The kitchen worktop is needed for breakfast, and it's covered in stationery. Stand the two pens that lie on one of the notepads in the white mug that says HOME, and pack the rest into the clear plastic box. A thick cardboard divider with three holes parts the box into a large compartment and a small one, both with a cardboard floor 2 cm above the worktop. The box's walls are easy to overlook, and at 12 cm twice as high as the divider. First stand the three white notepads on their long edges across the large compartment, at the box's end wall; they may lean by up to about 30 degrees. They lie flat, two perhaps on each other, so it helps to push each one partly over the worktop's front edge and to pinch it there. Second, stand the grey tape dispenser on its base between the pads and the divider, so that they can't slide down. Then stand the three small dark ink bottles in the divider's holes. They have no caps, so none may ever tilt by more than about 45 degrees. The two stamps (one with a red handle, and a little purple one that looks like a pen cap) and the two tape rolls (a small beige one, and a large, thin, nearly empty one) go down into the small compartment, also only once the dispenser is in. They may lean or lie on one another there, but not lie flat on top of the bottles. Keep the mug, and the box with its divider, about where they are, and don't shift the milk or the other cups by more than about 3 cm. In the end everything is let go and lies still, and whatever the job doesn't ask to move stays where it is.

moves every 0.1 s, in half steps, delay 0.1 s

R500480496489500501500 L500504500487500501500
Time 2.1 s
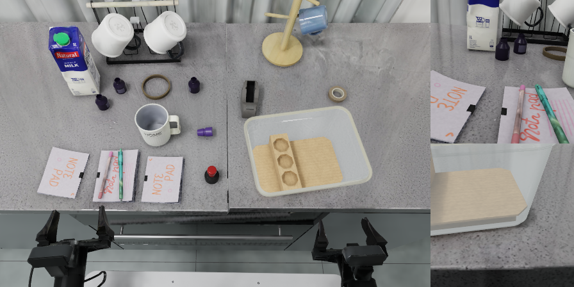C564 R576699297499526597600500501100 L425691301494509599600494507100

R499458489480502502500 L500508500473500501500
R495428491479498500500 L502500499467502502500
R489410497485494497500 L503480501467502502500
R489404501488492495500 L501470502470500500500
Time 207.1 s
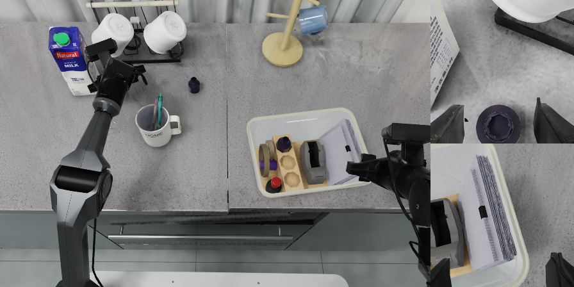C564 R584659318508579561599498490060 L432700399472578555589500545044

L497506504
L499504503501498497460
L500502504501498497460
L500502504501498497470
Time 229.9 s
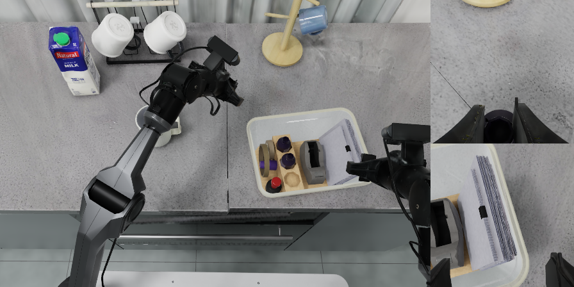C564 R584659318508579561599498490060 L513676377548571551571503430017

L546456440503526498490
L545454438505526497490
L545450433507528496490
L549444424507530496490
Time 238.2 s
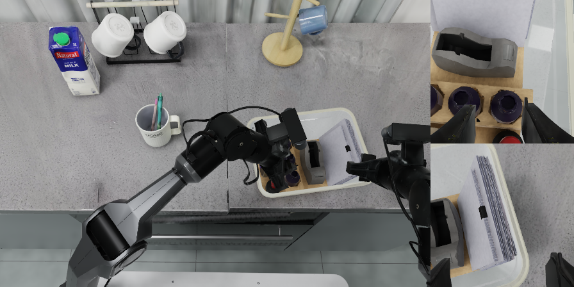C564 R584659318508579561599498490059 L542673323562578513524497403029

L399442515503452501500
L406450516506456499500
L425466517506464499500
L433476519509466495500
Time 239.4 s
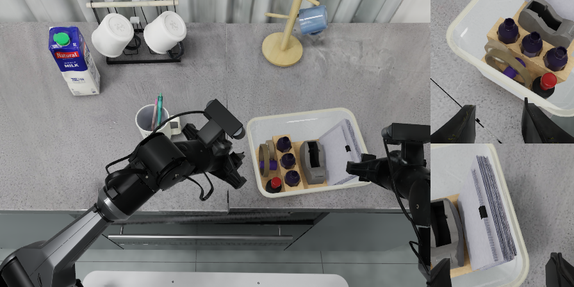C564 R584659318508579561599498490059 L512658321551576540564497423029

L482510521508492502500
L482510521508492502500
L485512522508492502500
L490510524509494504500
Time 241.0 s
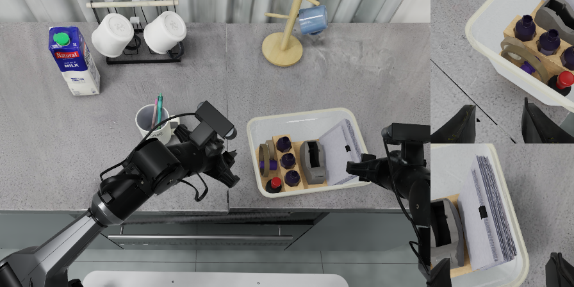C564 R584659318508579561599498490059 L508659323549575545568500427029

hold
hold
hold
hold
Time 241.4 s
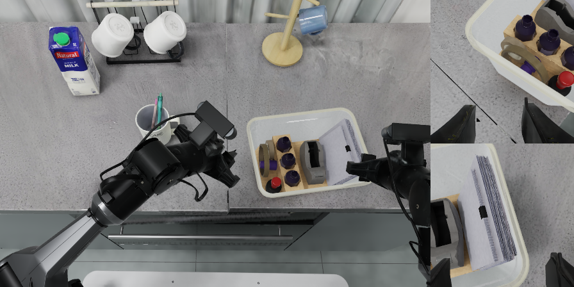C564 R584659318508579561599498490059 L508659323549575545568500427029

hold
hold
hold
hold
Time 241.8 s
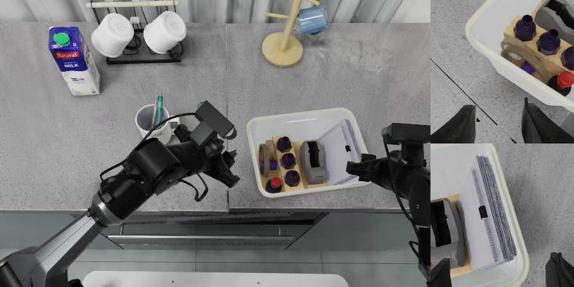C564 R584659318508579561599498490059 L508659323549575545568500427029

hold
hold
hold
hold
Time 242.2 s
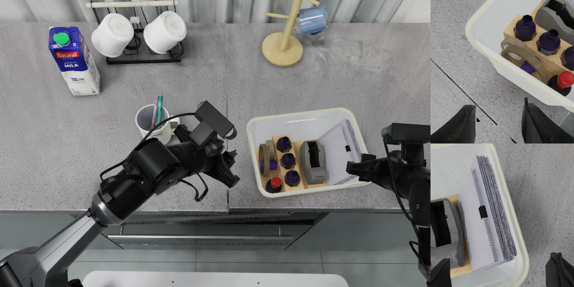C564 R584659318508579561599498490059 L508659323549575545568500427029

done
